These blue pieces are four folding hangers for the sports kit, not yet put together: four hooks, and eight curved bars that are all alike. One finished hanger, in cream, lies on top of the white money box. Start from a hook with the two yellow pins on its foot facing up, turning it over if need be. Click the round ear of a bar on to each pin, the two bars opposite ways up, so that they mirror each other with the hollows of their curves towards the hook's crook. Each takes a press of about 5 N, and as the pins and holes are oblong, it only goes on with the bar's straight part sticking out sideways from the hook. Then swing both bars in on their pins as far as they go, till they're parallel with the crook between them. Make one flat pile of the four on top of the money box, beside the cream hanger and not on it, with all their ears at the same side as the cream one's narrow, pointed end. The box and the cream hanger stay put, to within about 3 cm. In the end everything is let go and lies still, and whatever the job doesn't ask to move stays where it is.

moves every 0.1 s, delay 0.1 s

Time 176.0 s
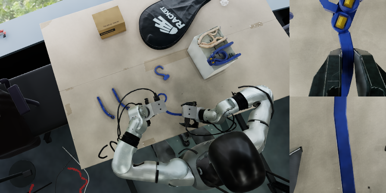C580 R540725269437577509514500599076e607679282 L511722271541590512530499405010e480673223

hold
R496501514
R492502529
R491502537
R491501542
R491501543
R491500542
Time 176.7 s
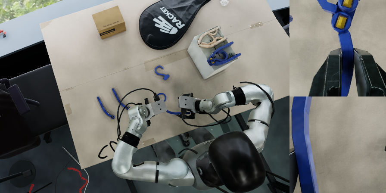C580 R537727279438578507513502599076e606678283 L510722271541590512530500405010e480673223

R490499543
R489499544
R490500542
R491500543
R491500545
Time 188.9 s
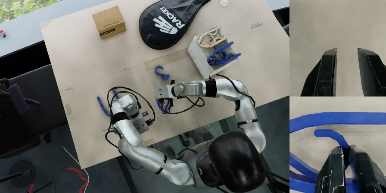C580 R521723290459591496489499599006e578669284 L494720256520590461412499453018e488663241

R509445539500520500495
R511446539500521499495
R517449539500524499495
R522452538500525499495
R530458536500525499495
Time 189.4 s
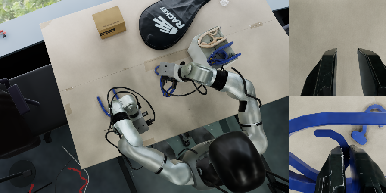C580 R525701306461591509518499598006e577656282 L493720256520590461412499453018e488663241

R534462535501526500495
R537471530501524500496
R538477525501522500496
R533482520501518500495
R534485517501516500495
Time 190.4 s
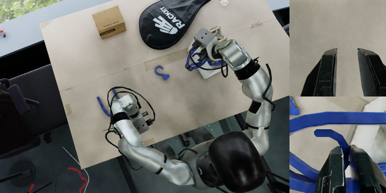C580 R556684325472591529570499572006e587647280 L493720256520590461412499453018e488663241

R525497506500509501496e514494496
R525499505500508500496e514494495
R530499507501510501496
R536501508501512501496
R527501506501509501496
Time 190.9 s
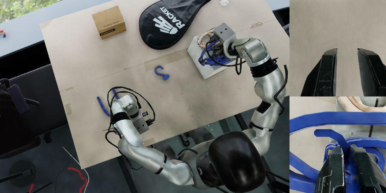C580 R571684328476591534581499559006e596646280 L493720256520590461412499453018e488663241

R520501504501506500496
R517500504501506500496
R514500503500505501496
R511500502500504501496
R511500502500504501496
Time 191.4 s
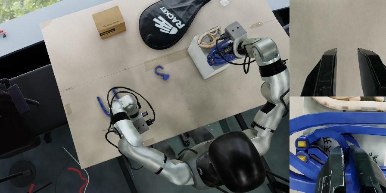C580 R579685330479591537586500551006e601647279 L493720256520590461412499453018e488663241

R510501503501503500496e504495496
R509501503501503500496e503494496
R509501502500503500496
R508501502500503500496
R505499502
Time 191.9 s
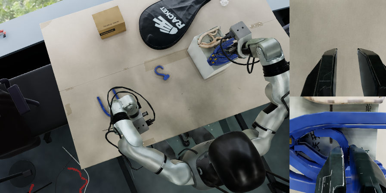C580 R584686330481591537588500547006e603646278 L493720256520590461412499453018e488663241

R502497502
R500497502
R500497502
R500497502
R500497502
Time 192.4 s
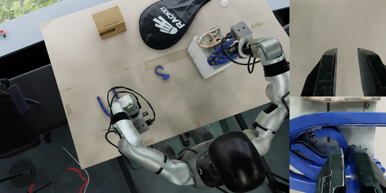C580 R584686330481591537589500546006e603646278 L493720256520590461412499453018e488663241

R500497501
R500498501
hold
hold
hold
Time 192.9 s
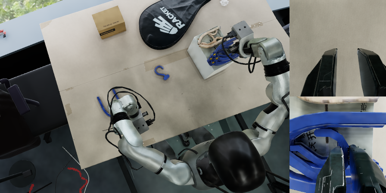C580 R585685330481590538589500546006e603646277 L493720256520590461412499453018e488663241

hold
R499506500 L493499509504494503507
R499512500 L486498518507488507507
R497516499 L480499525510483509500
R498514499 L478500527511482510500
R497511499 L478503528511482509500
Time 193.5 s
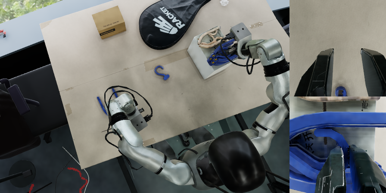C580 R585689331482591538589499545006e605648278 L489720262517594470419496442024e488664241

R498509499 L478504528511482510500
R498506499 L477507528511482510500
R499505499 L476509527511482510500
R499503499500499501514 L476512527511482510500
R499502499500500501510 L476513528512482510500
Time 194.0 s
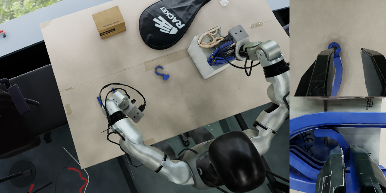C580 R584692331481590538589499546007e606649278 L480724273509599488437496423024e489667243

R499501500500500501506 L483508519508488507500
L490503510504494504500
R500497499 L495498504502498502500
R500492499 L498498502
R501483500 L498498501
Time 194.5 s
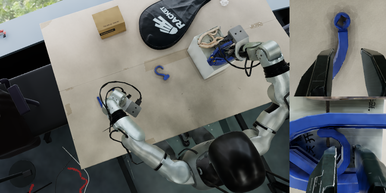C580 R584691330480590539589500546015e606649278 L476727278503600496447498415024e490670245

R501476500 L498497501
R488480497500497500504 L498498501
R477489494500495500500 L498498501
R477496494500495501500
R470495494501493503500
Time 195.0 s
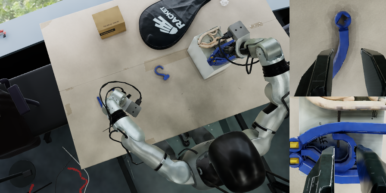C580 R579684330477590538587501550018e602646278 L475727279503600497447499415024e490669245

R465495493501492503500
R458495492501490503500
R456496492502489505500
R458497493503489505500e488506505
R456498492503488505500
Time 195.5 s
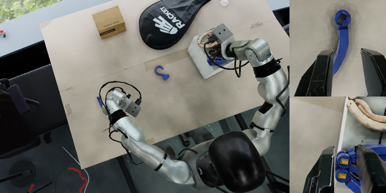C580 R564683327469588537580503561018e596646279 L475727279503600497447499415024e490669245

R455502491502487504500
R457501492503488505500
R460504494503488505500
R459509493503487506500
R460512493504486505500e487517507
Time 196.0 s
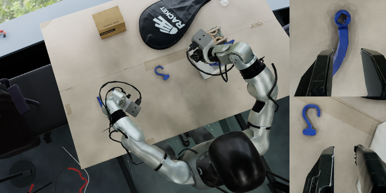C580 R545685323456584532566506575018e590649281 L475727279503600497447499415024e490669245

R462514494504486506500e488519508
R463517493504485506500
R466517496505486507500
R468521495505486506500
R472525496505486506500
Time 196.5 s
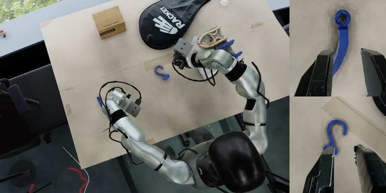C580 R529694320444579524549508587018e586657284 L475727279503600497447499415024e490669245

R477530497505486505500
R479533497504486505500
R482534497505486505500
R486532498505488505500
R491529500504490504500
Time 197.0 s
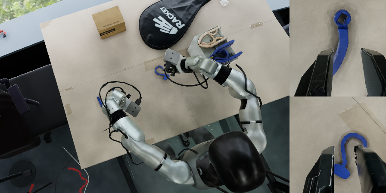C580 R520710318434574515530508595018e583667285 L475727279503600497447499415024e490669245

R492521501503492504500
R494517501503493503500
R497514501503495502500
R498512500502496501500
R498509500502497501500
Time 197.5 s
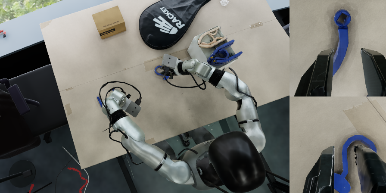C580 R518720318430571510520506598018e582674285 L475727279503600497447499415024e490669245

R499508501502497501500
R499507500501497501500
R498507500501497501500
R498507500
R499506500501498501500
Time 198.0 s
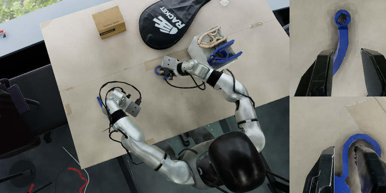C580 R517724318429570508517506598018e581676285 L475727279502600497447499415024e490669245

R499503500
hold
hold
hold
hold
